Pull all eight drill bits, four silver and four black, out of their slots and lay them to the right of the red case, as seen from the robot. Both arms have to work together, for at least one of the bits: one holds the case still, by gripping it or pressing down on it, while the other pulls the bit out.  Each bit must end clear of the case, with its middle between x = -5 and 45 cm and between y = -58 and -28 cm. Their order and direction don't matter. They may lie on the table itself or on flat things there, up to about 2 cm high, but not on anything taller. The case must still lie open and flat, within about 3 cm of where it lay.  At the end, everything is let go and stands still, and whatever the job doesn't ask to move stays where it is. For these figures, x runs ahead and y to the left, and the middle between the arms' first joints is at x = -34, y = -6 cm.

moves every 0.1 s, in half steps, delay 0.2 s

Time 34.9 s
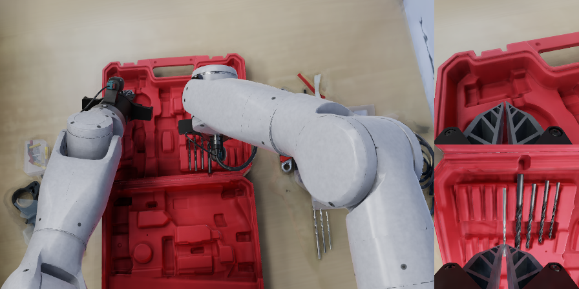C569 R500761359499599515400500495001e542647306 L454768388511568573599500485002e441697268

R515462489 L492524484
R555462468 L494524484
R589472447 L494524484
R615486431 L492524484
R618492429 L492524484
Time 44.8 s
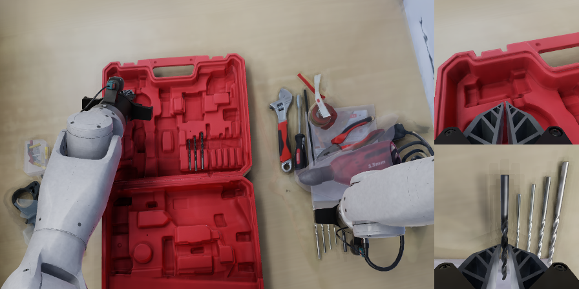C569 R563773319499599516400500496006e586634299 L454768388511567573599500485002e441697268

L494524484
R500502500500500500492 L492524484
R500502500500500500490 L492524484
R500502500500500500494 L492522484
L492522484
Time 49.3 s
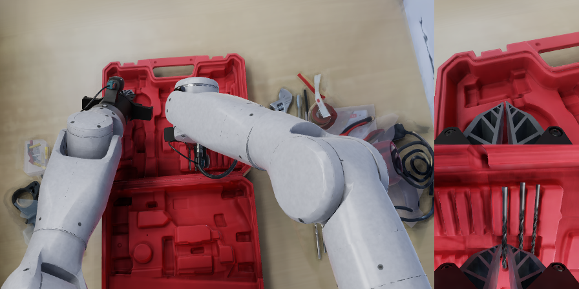C569 R493770359499599516400500497004e535658304 L454768388511568573599500485002e441697268

R499504496 L492522484
R501494496 L494522484
R501484496 L494522484
R500456498 L494522484
R497432505 L492524484
R496450507 L492524484
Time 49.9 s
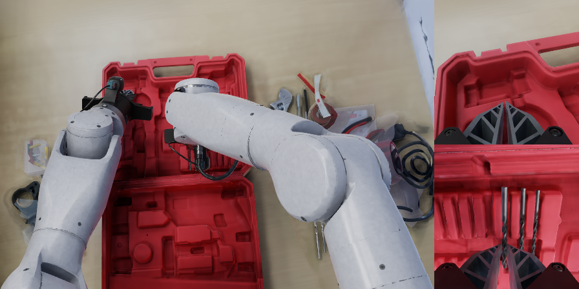C569 R493767357500599515400500496004e536656304 L454768388511568573599500485002e441697268

R498478508 L494524484
R500496502 L494524484
R500496502 L492524484
R500496502 L492524484
R500496502 L492522484
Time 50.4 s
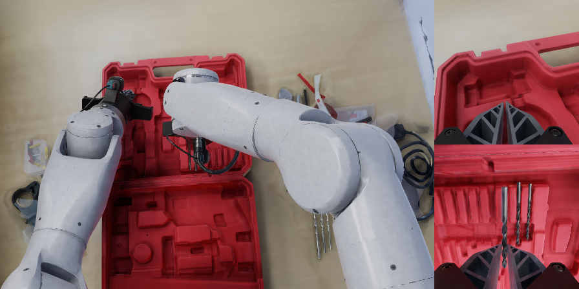C569 R493761358500599516400500497004e537650305 L454768388511568573599500485002e441697268

L494522484
L494522484
L494524484
L494524484
R512480495 L492524484
R523458489 L492524484
R569460469 L492524484
R609476450 L492524484
R637490436 L494524484
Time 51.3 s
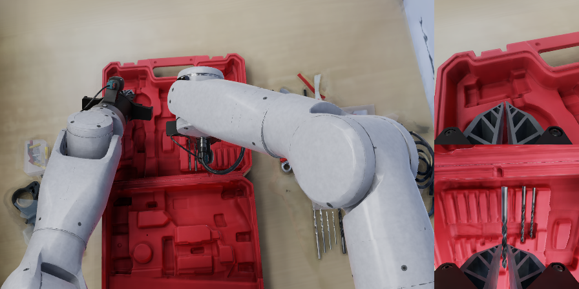C569 R497757356499599516400500497004e542644305 L454768388511568573599500484002e441697268

R639494436 L494524484
R638496432 L492524484
R638498430 L492522484
R636498432498500500496 L492522484
R636498432 L494522484
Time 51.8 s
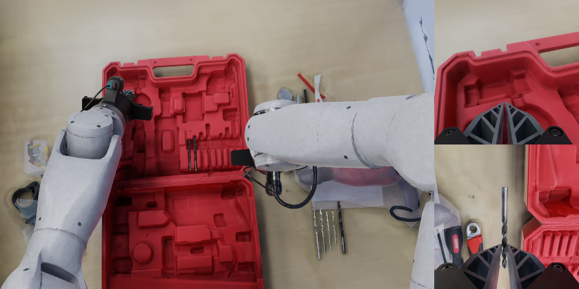C569 R528755340499599517400500496004e566629303 L454768388511568573599500484002e441697268

R631506433 L494522484
R629514434 L494524484
R599542448 L494524484
R568568463 L492524484
R537578476 L492524484
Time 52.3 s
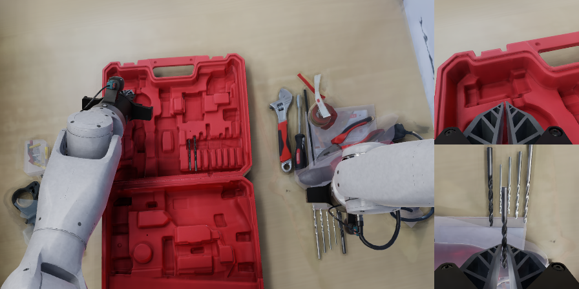C569 R560757325500599517400501495004e586624295 L454768388511568573599500484002e441697268

R523574483 L494524484
R506554491 L494524484
R501538494 L492524484
R500520498500498500514 L492524484
R500508498500498500505 L494524484
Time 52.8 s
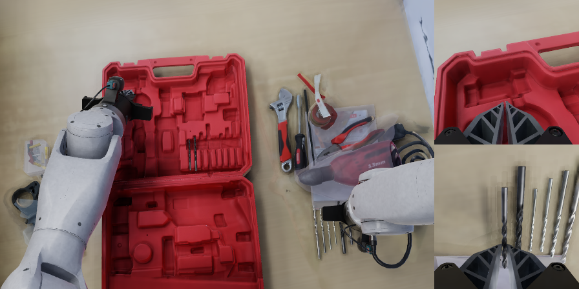C569 R567773321500599516400500496004e588634298 L454768388511568573599500484002e441697268

L494524484
L492522484
L492522484
L494522484
L494524484
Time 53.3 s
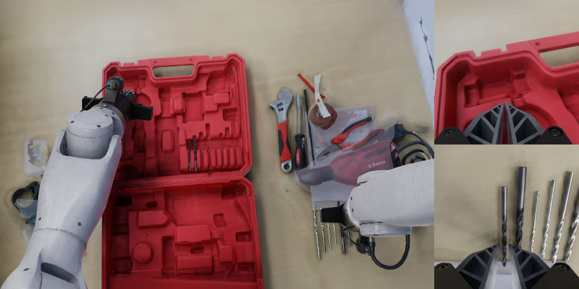C569 R567774320499599516400500496008e588634298 L454768388511568573599500484002e441697268

L494524484
L492524484
L492526484
R500476500 L494526484
R500450500 L492524484
R469418517 L492524484
R441400533 L492524484
R396430557 L492524484
R373468568 L492524484
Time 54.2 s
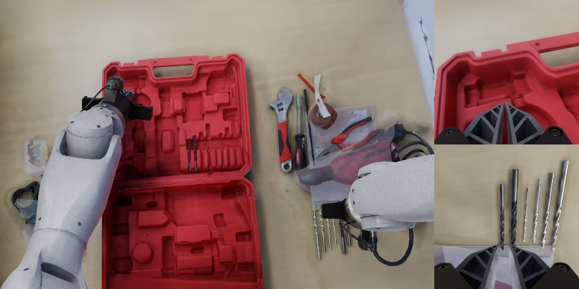C569 R562761322500599515400501496008e585629297 L454768388512568573599500484002e441697268

R363494566500494500500 L494524484
R364500562 L494524484
R361502564 L492522484
R362502562 L492522484
R362502562502496500500 L494522482
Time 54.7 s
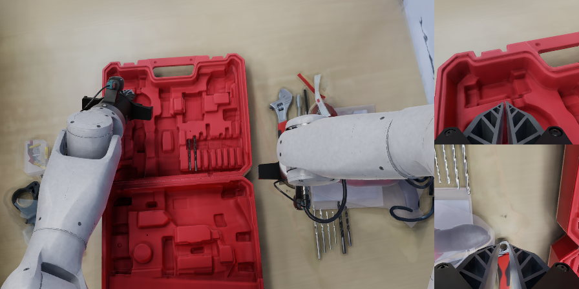C569 R534756337500599515400500496008e569629302 L454768388512568573599500484002e441697268

R362502562 L494522484
R365506558 L494524484
R367510557500496502500 L492524484
R400536540 L492524484
R430558525 L494524484
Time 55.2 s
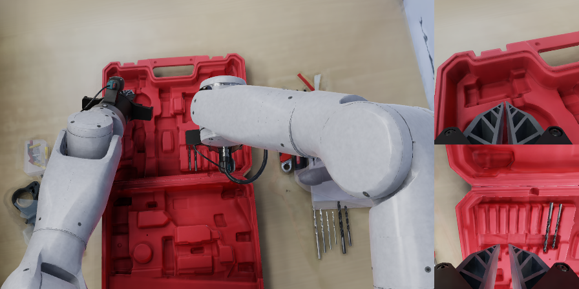C569 R501757353500599516400500494008e546641306 L454768388511568573599500484002e441697268

R468558505 L492524484
R486544497 L492524484
R499522498 L494524484
R500508498 L492524484
L492524484
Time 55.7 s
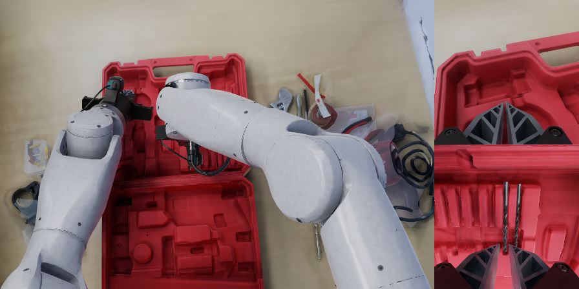C569 R489767358499599516400500493008e534657304 L454768388511568573599500484002e441697268

L492524484
L494522484
L494522484
L492522484
L492522484
R500506500 L494524484
R498512500 L494524484
R499516498 L492524484
R499516498 L492524484
R499512498 L494524484
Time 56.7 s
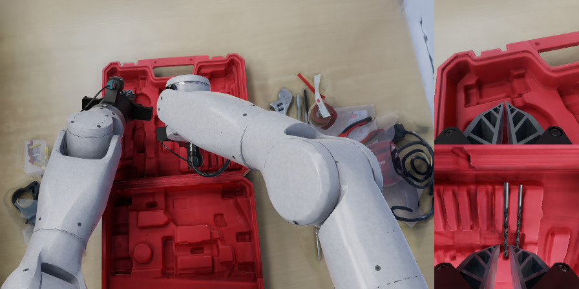C569 R489768358499599516400500493008e533658303 L454768388511568573599500484002e441697268

R499508498 L494524484
R499504498500500500492 L492524484
R499504496500500500492 L492524484
R499500496 L494524484
L494524484
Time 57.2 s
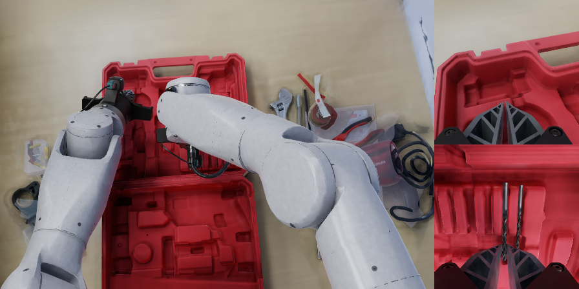C569 R489770358499599516400500493003e533660303 L454768388511568573599500484002e441697268

L492524484
R500490498 L492524484
R500480498 L492524484
R500454502 L494522484
R500434502 L494522484
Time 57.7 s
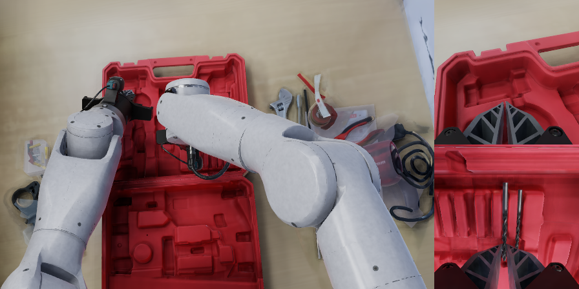C569 R489769358499599515400500493003e533659303 L454768388511568573599500484002e441697268

R499452506 L494522484
R499480506 L494522484
L494524484
L494524484
L492526484
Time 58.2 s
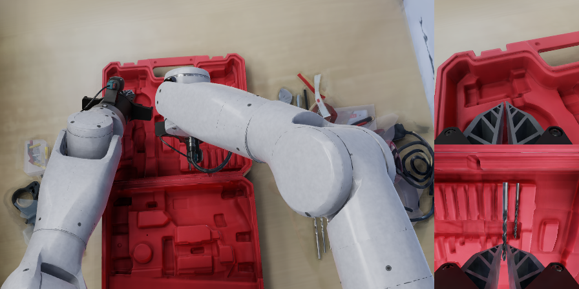C569 R489761358499599516400500493003e535651305 L454768388511568573599500484002e441697268

L492524484
L492524484
L492524484
L494524484
R509480496 L492524484
R520460493 L492524484
R563460478 L492524484
R601474463 L492524484
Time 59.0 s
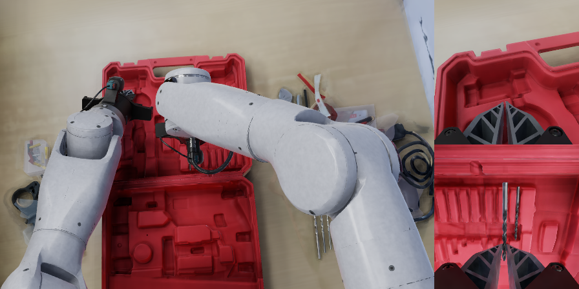C569 R491758356499599515400500493003e540647305 L454768388512568573599500484002e441697268

R631488451 L492524484
R633494450 L492524484
R634496446498504500497 L492524484
R634498446 L492524484
R632498447 L492524484
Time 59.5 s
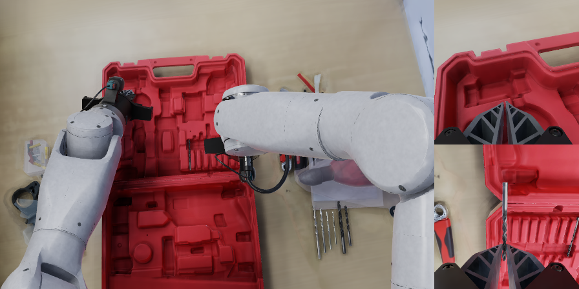C569 R516755346499599516400500493003e557633305 L454768388512568573599500484002e441697268

R632498445 L492524484
R632498445 L494524484
R630498445500506500497 L494524484
R622512447500506500497 L492524484
R613524449 L492524484
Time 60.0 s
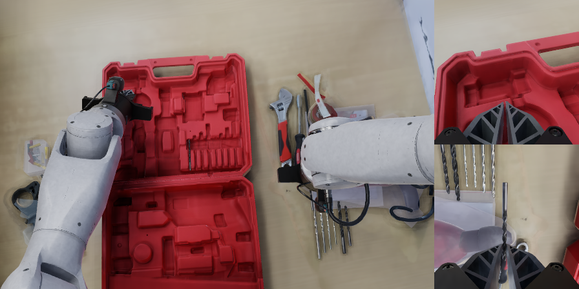C569 R548755333499599516400500493003e579625298 L454768388512568573599500484002e441697268

R584550460 L492522484
R556570474 L492522484
R530574485 L494522484
R518568486 L494524484
R504548493 L492524484
